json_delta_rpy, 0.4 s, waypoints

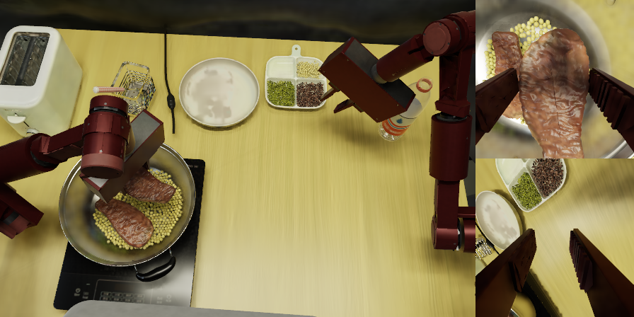R 563 -195 167, 19 33 -93, -47 -80 -38, 31. L 371 215 136, 4 14 -99, 85 -53 -4, 63. Camera 87 -21 903, 41 3 -91, 7 -100 0

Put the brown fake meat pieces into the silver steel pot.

{"right": {"rotation": {"roll": -0.1, "pitch": 0.4, "yaw": 0.0}}, "left": {"position": {"x": -0.5, "y": 4.2, "z": -39.4}, "rotation": {"roll": 0.0, "pitch": -0.2, "yaw": 0.4}, "grip": 0.64}}
